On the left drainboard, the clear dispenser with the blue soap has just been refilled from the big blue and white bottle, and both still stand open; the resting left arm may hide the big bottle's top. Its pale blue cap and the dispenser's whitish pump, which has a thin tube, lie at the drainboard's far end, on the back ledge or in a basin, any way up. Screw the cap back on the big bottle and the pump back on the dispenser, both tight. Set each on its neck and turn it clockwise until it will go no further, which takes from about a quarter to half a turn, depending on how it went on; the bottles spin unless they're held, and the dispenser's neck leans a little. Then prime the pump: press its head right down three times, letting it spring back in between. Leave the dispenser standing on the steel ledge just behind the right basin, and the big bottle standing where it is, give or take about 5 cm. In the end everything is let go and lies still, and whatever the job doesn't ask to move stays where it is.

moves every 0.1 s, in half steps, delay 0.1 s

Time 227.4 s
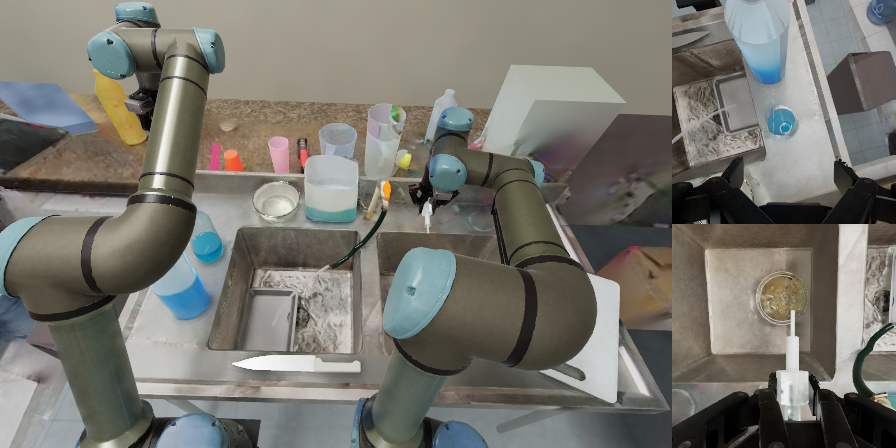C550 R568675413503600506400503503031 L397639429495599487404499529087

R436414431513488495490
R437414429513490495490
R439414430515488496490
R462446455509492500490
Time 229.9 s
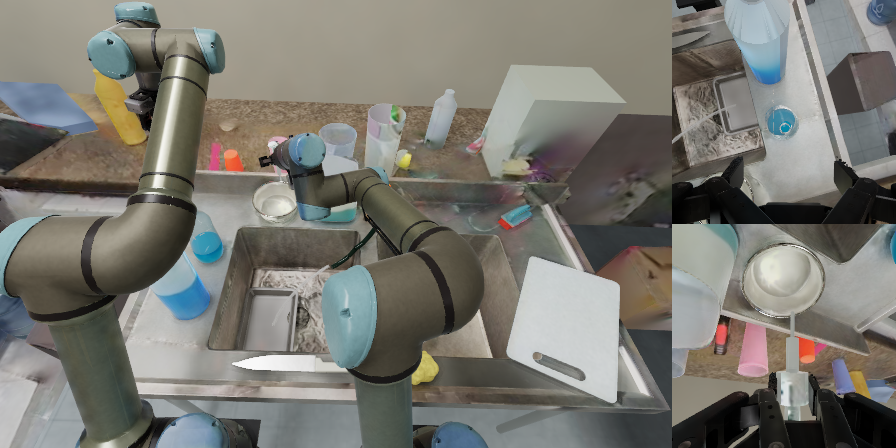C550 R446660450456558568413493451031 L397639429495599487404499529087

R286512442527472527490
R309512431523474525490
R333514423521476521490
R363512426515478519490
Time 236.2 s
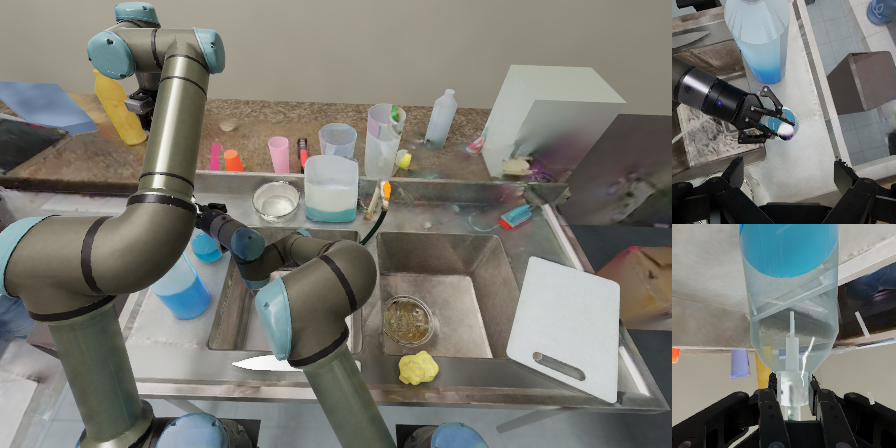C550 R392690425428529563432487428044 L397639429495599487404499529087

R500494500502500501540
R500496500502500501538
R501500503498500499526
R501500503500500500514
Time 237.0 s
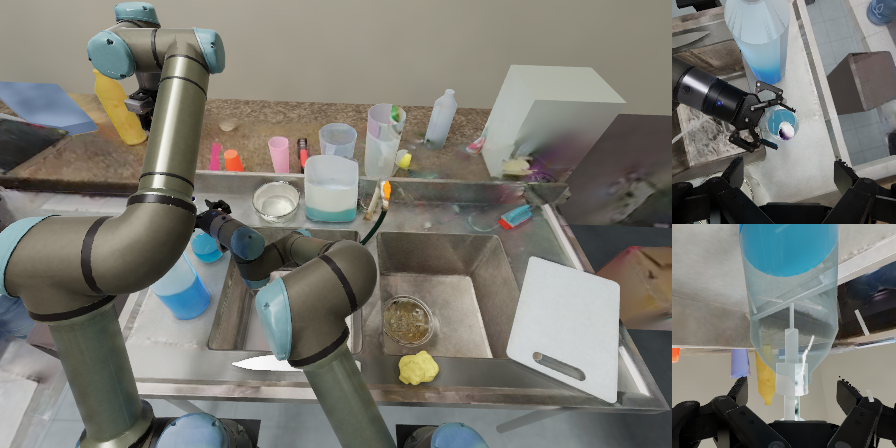C550 R392689425428529563432487427087 L397639429495599487404499529087

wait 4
R498512499
R496522498
R495528496504500500500
R495524496
R497522496
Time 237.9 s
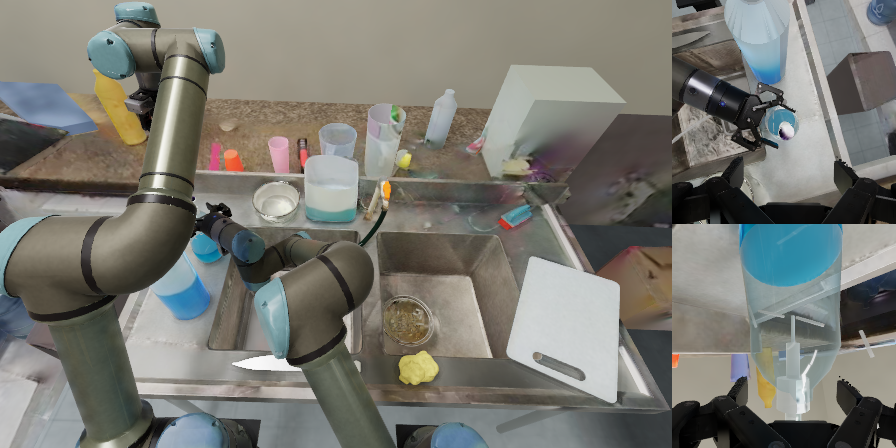C550 R392693425428528563432489427087 L397639429495599487404499529087

R496520498502498501500
R496514498
R496514498
R498512499503500499500
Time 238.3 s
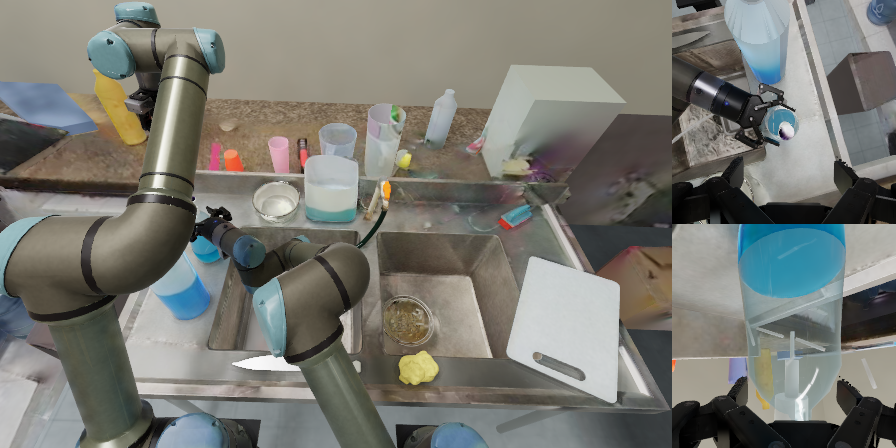C550 R391697424427527563433489427087 L397639429495599487404499529087

R498514499
R498512499
R499510497
R499508497
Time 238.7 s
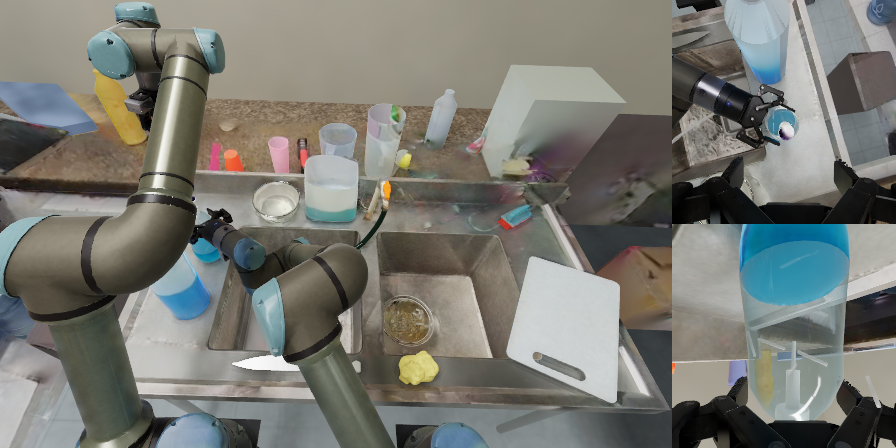C550 R391699424427527563433490426087 L397639429495599487404499529087

R497508496502500501500
R496510498
R498508499
R498506499
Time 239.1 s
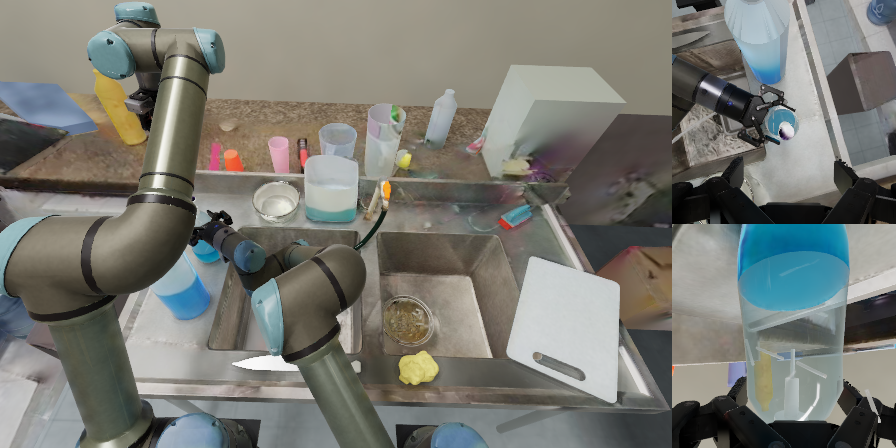C550 R391701424427526563433490426087 L397639429495599487404499529087

R499504497
R499506497
R498504499502500501500
R498506499
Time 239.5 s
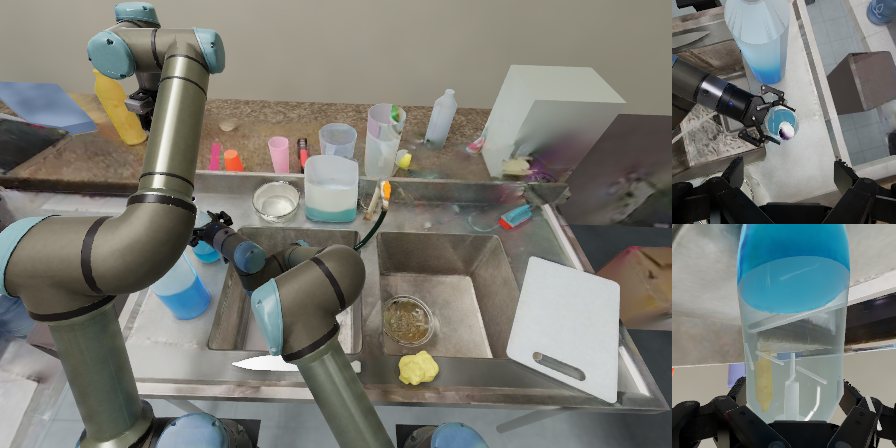C550 R391702424427526563433490426087 L397639429495599487404499529087

R498504499
R499504497
R499504497
R498504499
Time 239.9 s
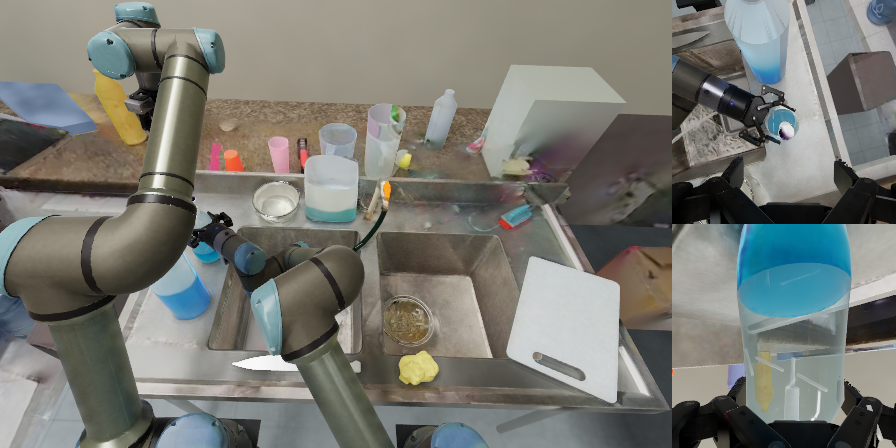C550 R391703424427526563433491426087 L397639429495599487404499529087

R498506499503500499500
R498506499
hold
hold
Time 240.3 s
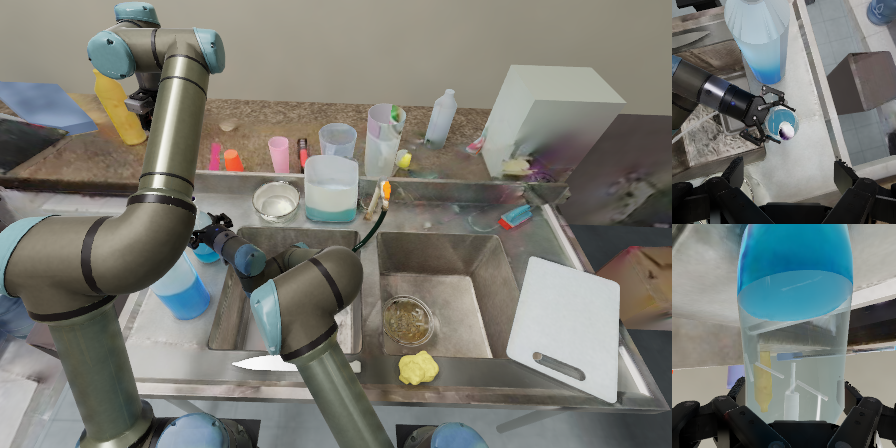C550 R391704424427525563433492426087 L397639429495599487404499529087

hold
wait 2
R500500500500500500460
R500500500500500500460
R500500500500500500460
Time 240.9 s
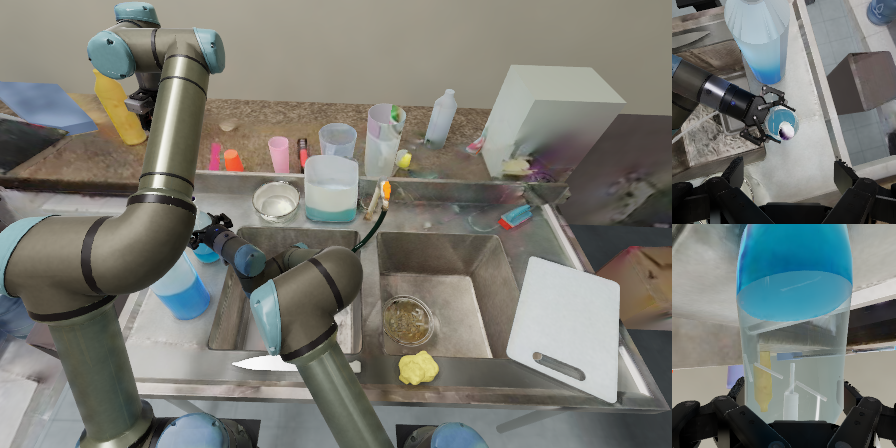C550 R391703424427525563433492426084 L397639429495599487404499529087

R500500500500500500460
R500500500500500500460
R500500500500500500460
hold
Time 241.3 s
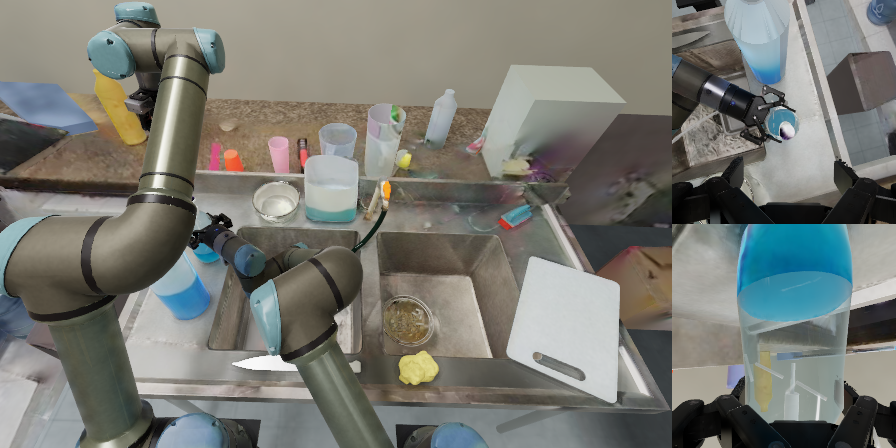C550 R391703424427525563433492426083 L397639429495599487404499529087

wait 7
L499514502
L496550503
L494596499
L491630491
L491640478
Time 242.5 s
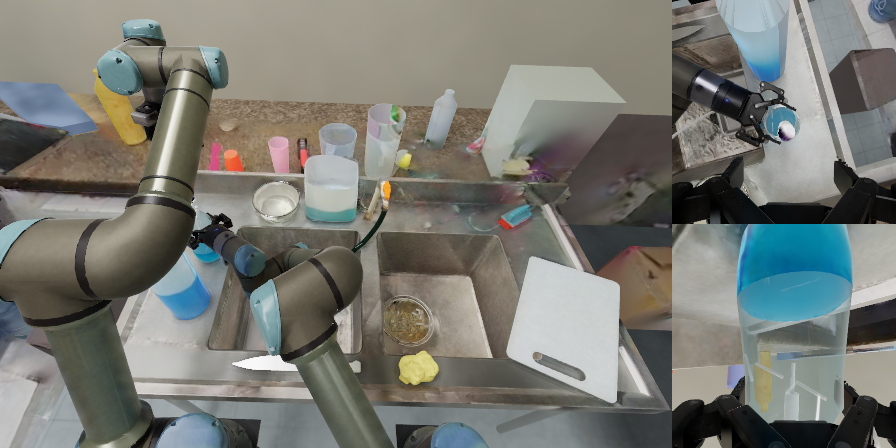C550 R391703424427525563433492426083 L396657429496599487404500529087

L493628470
L493588472
L495542487
L497510496
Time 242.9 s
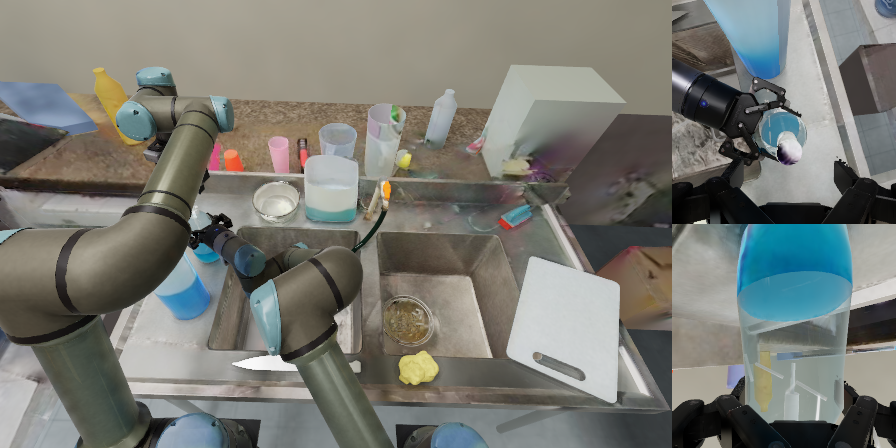C550 R391703424427525563433492426083 L395671425496599487404500529087

hold
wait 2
L497524496
L495572493
L495590488
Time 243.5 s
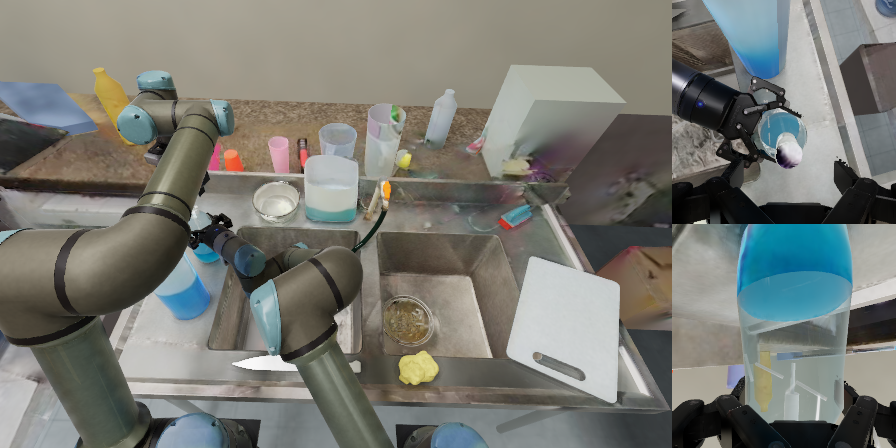C550 R391703424427525563433492426083 L395679424495599487404499529087

L495560491
L497518496
hold
hold
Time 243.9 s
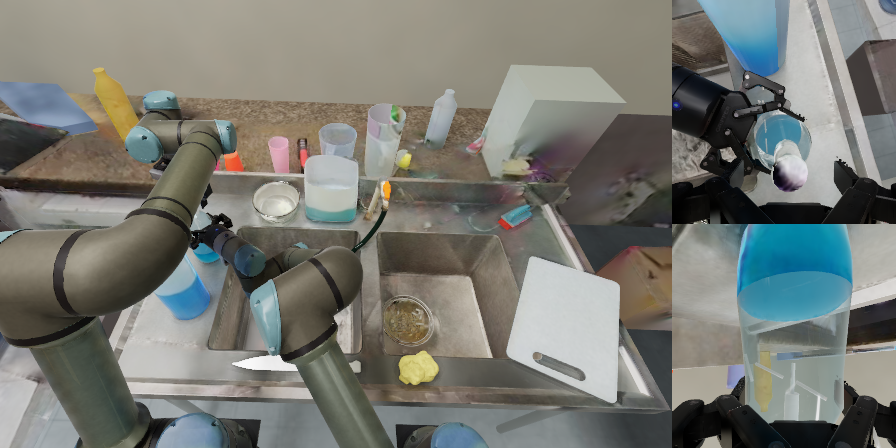C550 R391703424427525563433492426083 L394684424496599487404499529087

hold
L500500500503500499460
L500500500503500499460
L500500500501500498460
L500500500500500500460
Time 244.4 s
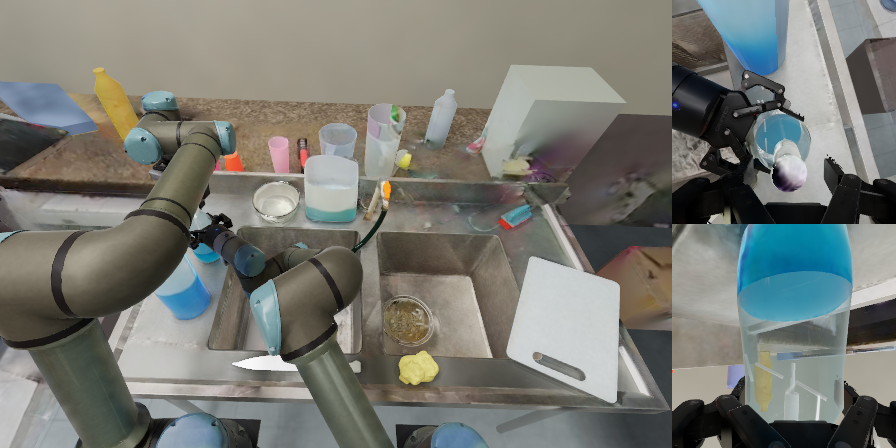C550 R391703424427525563433492426083 L394683423496599488404500529051

L502502501500500500460
L502504501500500500460
L502500501500500500466
L503500499500500500467
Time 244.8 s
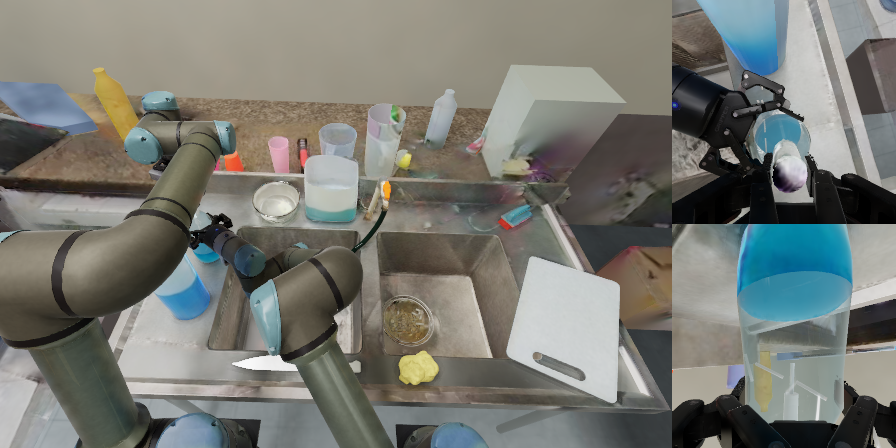C550 R391703424427525563433492426083 L394684424496599488404500529033

L500500500500500500467
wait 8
L500502500500506500490
L500504500498512499490
L500506500499516497490
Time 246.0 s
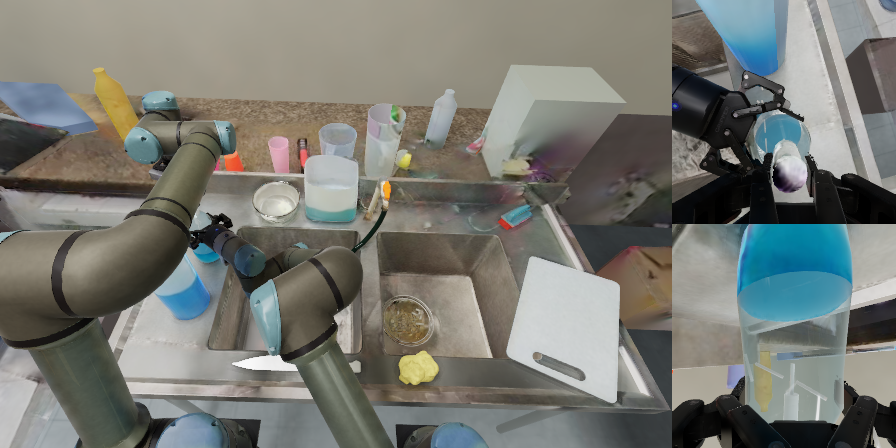C550 R391703424427525563433492426083 L394684424496599488406500533033

L501506498499516497490
L501506498499510497490
L499504497497538496490
L499502497497568492490
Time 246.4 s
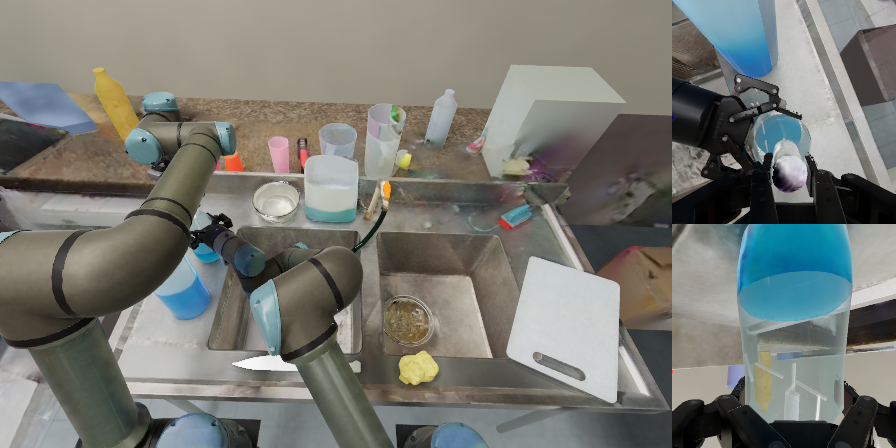C550 R391704424427525563433492426083 L394684424496599488413502548033

L499504497496594489490
L498504499495594488490
L498502499495594488490
L498500499495592488490
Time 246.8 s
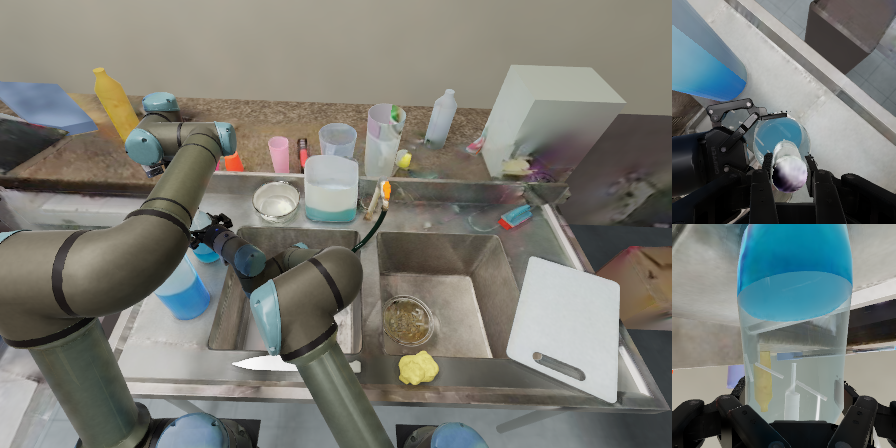C550 R391703424427525563433492426083 L394684424496599488455510589033

L500500500500500500490
L500500500500500500490
L500502500501488503490
L500500500499522497490
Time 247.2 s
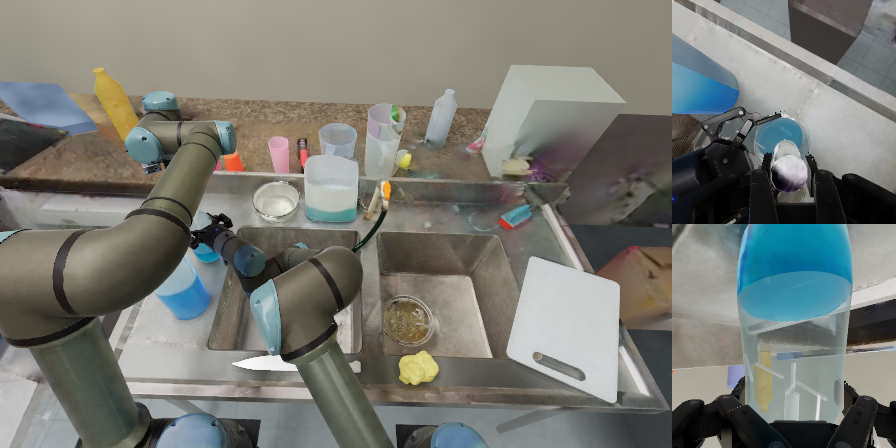C550 R391704424427525563433492426083 L395684424496599488462510592034

hold
hold
hold
hold
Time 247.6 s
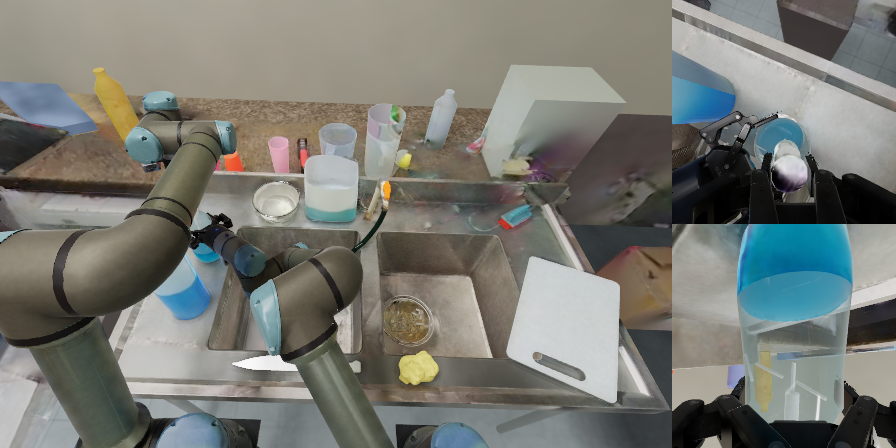C550 R391703424427525563433492426083 L395684424496599488463510592034

L498500499499516497490
L498500499499530497490
L498500499498542495490
L500500500498542495490
L498500499498542495490
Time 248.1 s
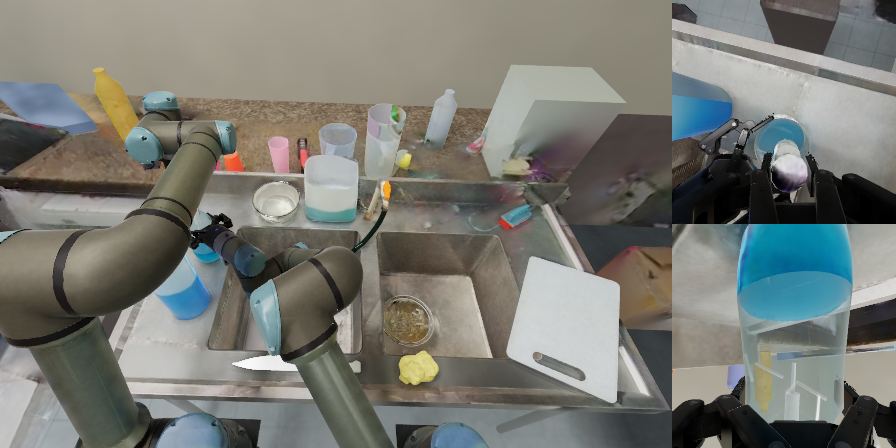C550 R391703424427525563433492426083 L395684423497599487486512598034

L497500501499542497490
L497500501499526497490
L497500501500512500490
hold
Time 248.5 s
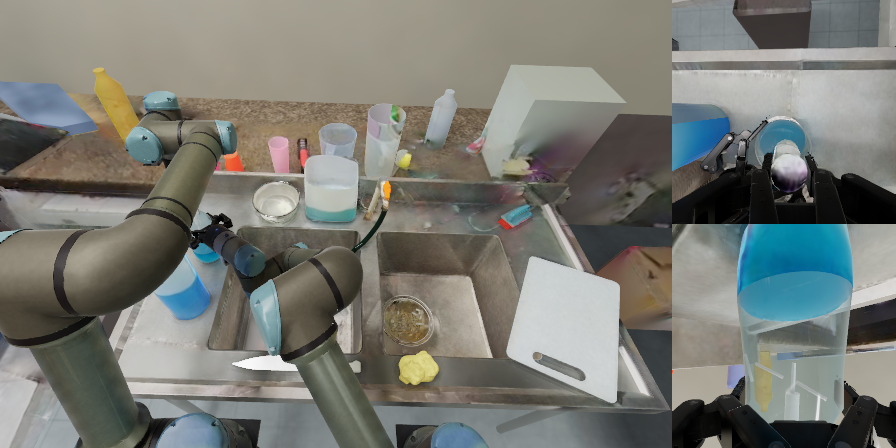C550 R391703424427525563433492426083 L395684423497599487501513599033

hold
hold
L497500501500514500490
L498500499499526497490
L498500499500538496490
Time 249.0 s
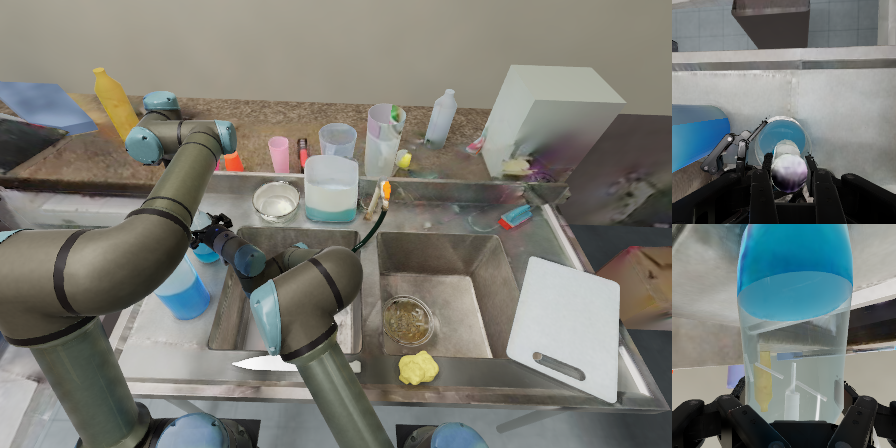C550 R391703424427525563433492426083 L395684424496599487511513599033

L500500500500538496490
L498500499500538496490
L497500501499536497490
L497500501499522497490
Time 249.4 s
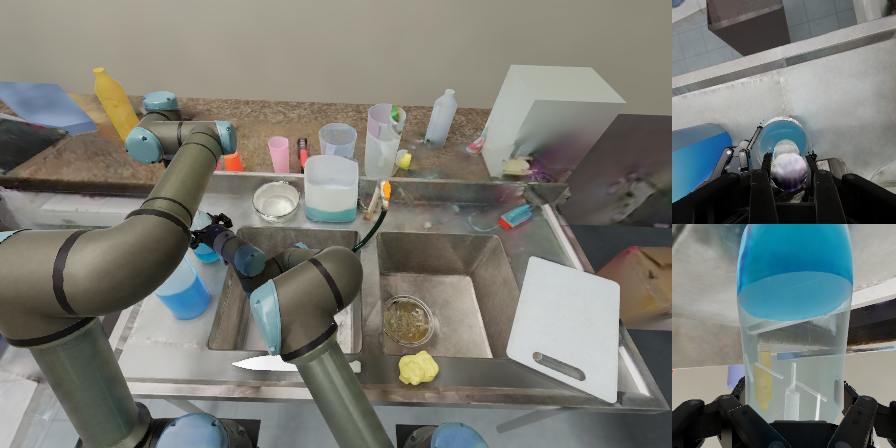C550 R391703424427525563433492426083 L395684423497599488533513593034

L497500501500510500490
hold
hold
hold
L499498502500500500519
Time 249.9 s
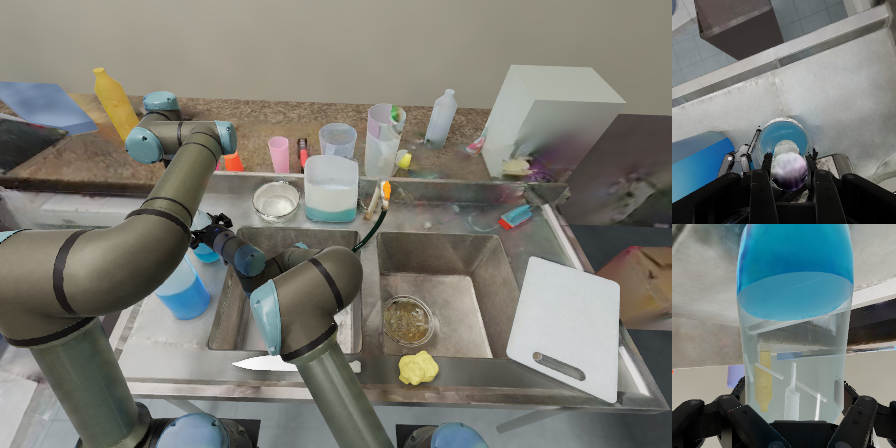C550 R391703424427525563433492426083 L395684423496599488536513593033

L499498502500500500519
L500496500500500500519
L498496499500500500514
L501458503
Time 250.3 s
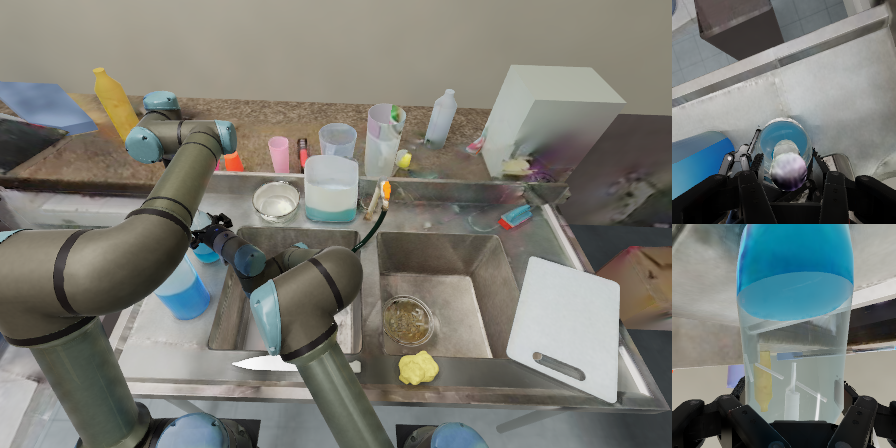C550 R391703424427525563433492426083 L395683423497599487536513593052

L503422508
L503430508
L503468504
hold
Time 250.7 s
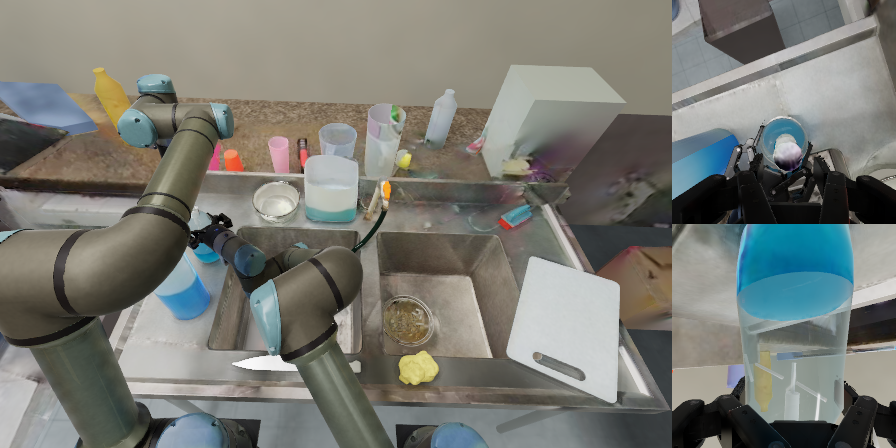C550 R391703424427525563433492426083 L395674425497599487536513593052

hold
hold
L500500500500500500460
L500500500500500500460
L500500500500500500460
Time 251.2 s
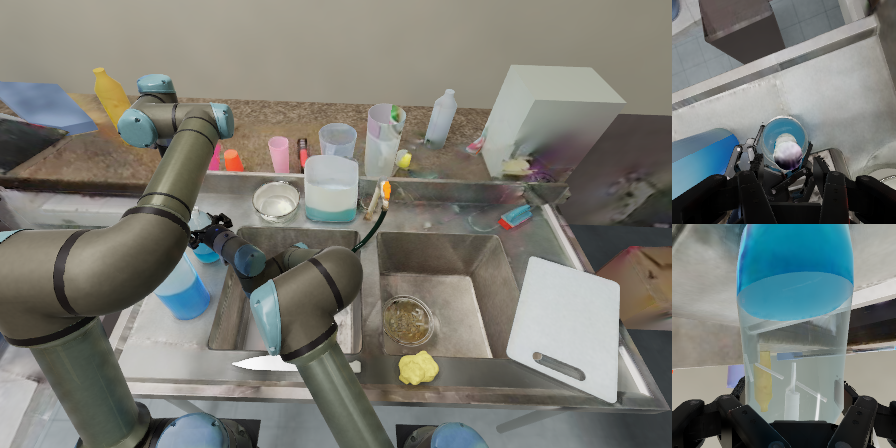C550 R391703424427525563433492426083 L395674425497599487536513593028

L500500500500500500464
L500500500500500500480
L500500500500500500488
hold
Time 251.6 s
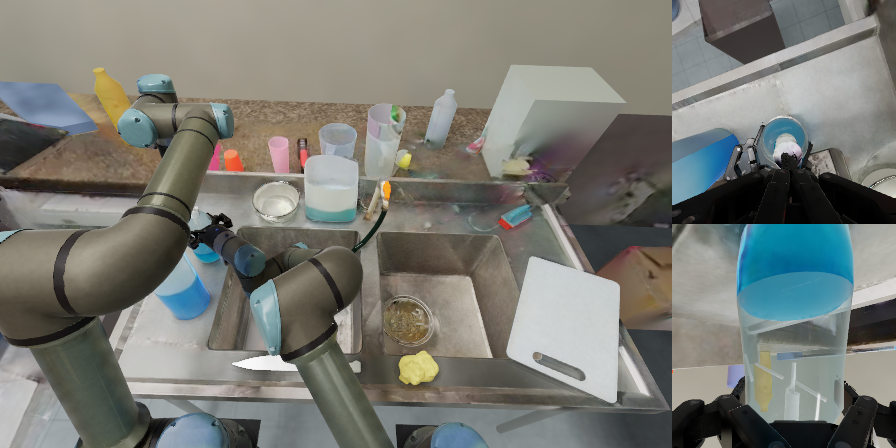C550 R391703424427525563433492426083 L395674424497599487536513593000

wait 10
L499508497
L499514497
L499518497
L498516499
L498516499
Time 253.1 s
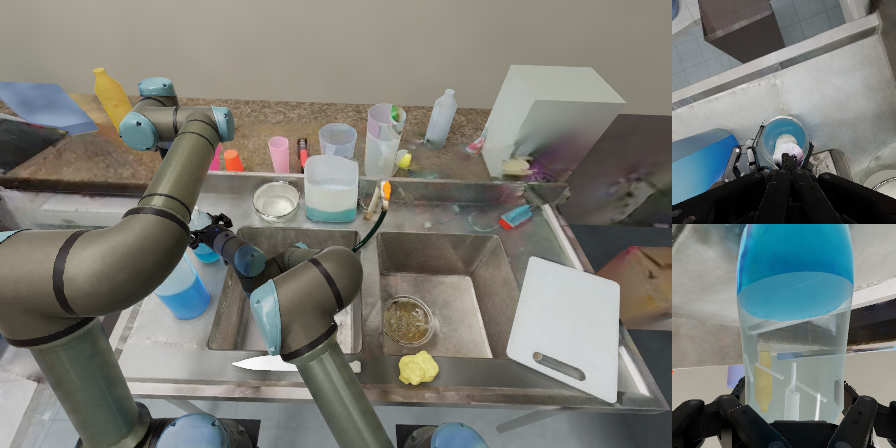C550 R391703424427525563433492426083 L395677424497599488536513593000

L498516499
L498516499
L499514497
L498512499
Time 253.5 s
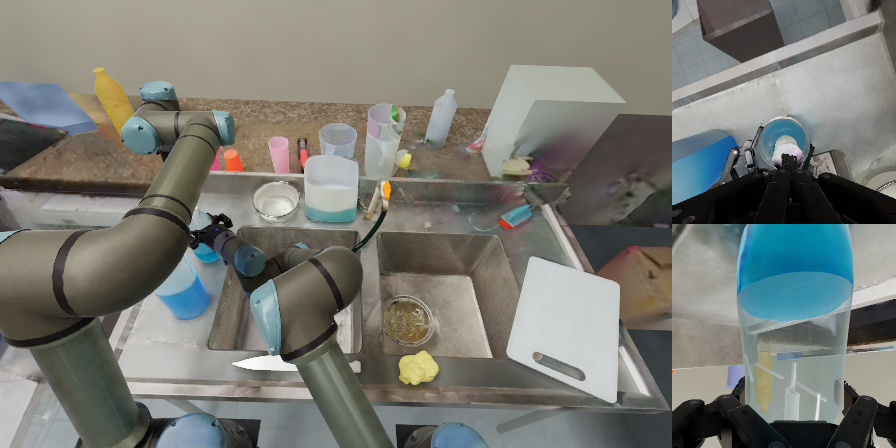C550 R391704424427525563433492426083 L395679424496599488536513593000

L497512496
L498512499
L496512498
L498512499
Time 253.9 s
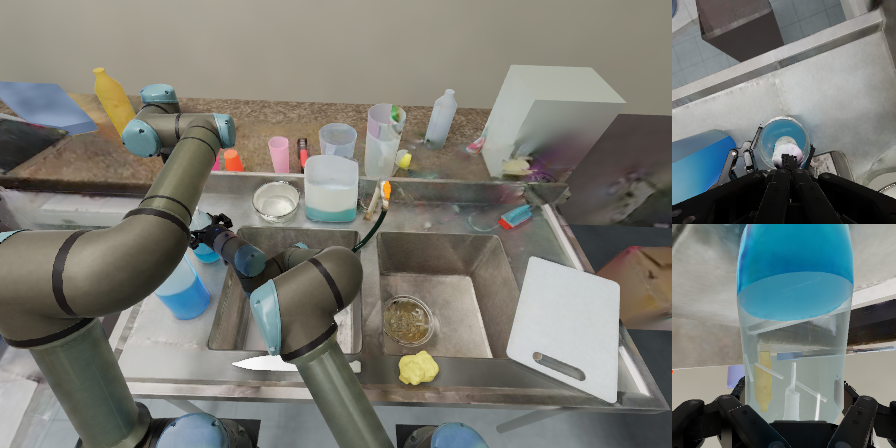C550 R391704424427525563433492426083 L395680424497599488536513593000

L496512498
L500500500
hold
hold
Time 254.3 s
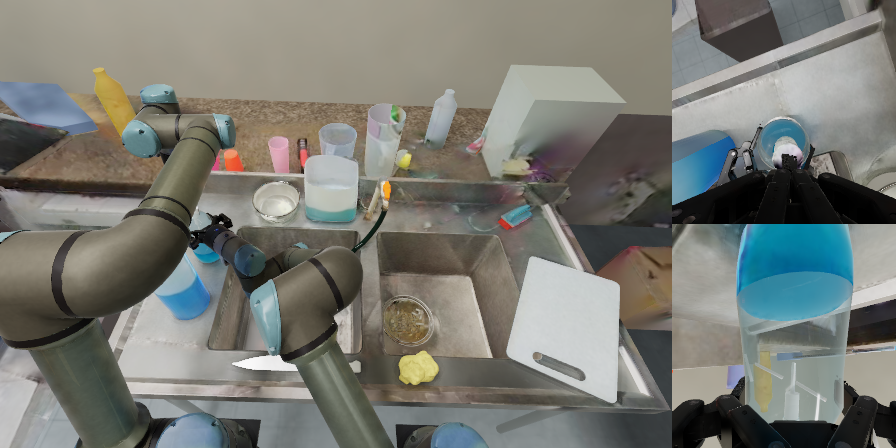C550 R391704424427525563433492426083 L395679424497599488536512593000

L500506500
L500506500
L499490502
L500474504
L500478504
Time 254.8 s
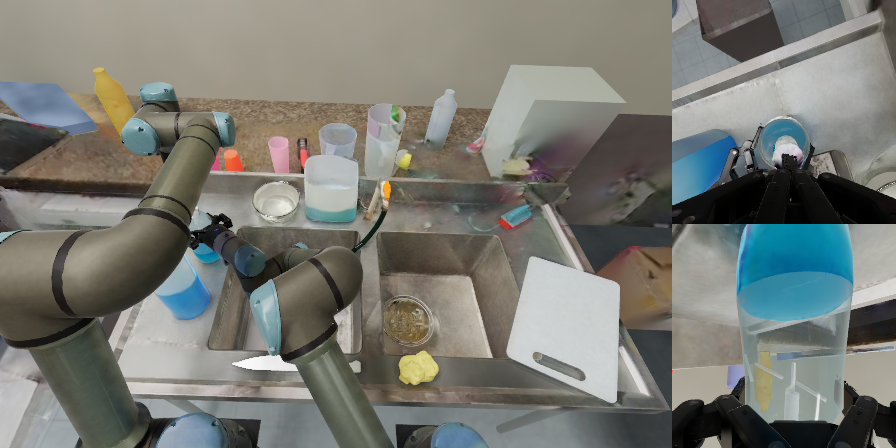C550 R391704424427525563433492426083 L395676424497599488536513593000

L499494502
hold
hold
hold
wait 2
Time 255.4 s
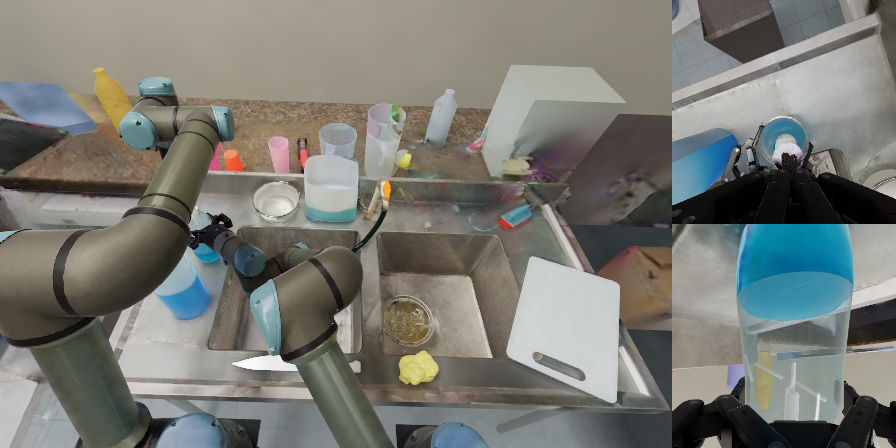C550 R391703424427525563433492426083 L395676424497599488536513593000

L500506500
L501512498
L499516497
L499514497
L499512497
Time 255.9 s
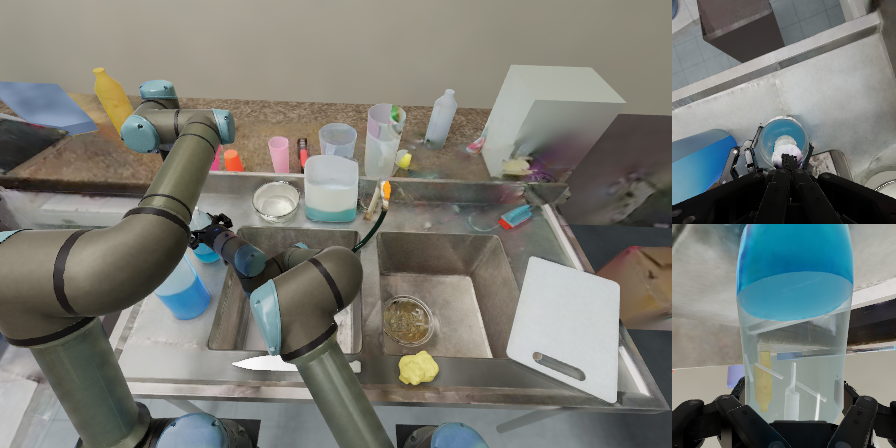C550 R391703424427525563433492426083 L395678424496599488536513593000

L499512497
L499512497
L499510497
L499510497
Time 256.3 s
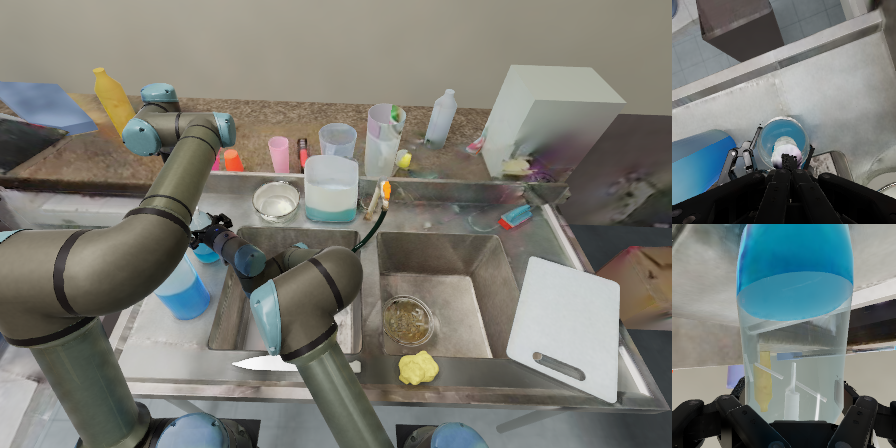C550 R391704424427525563433492426083 L395680424496599488536513593000

L499508497
L500500500
hold
hold
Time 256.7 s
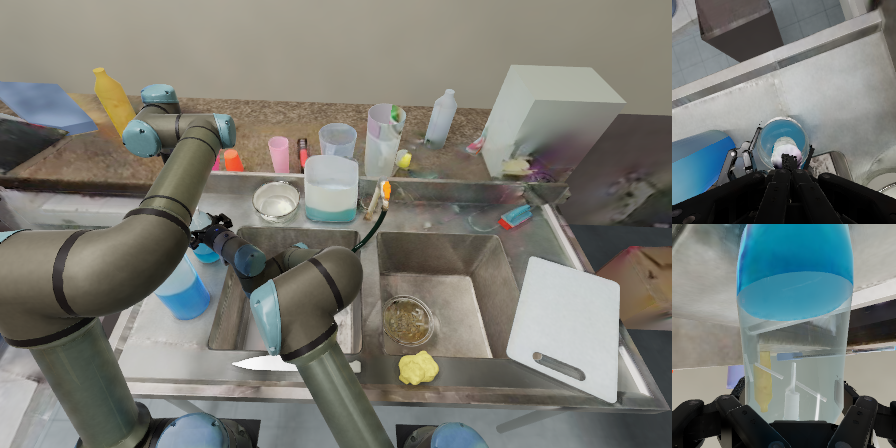C550 R391704424427525563433492426083 L395679424496599488536513593000

hold
hold
L501486503
L501470503
L501474503
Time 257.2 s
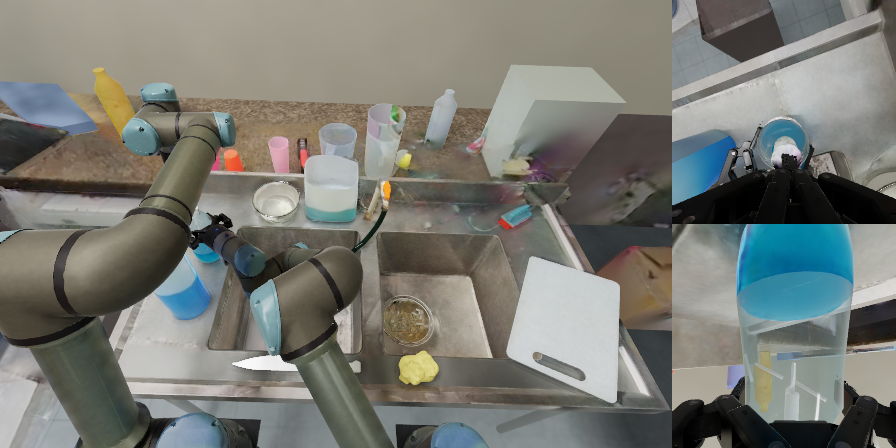C550 R391704424427525563433492426083 L395677425496599488536513593000

L500490500
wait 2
L501506498
L501510498
L501516498
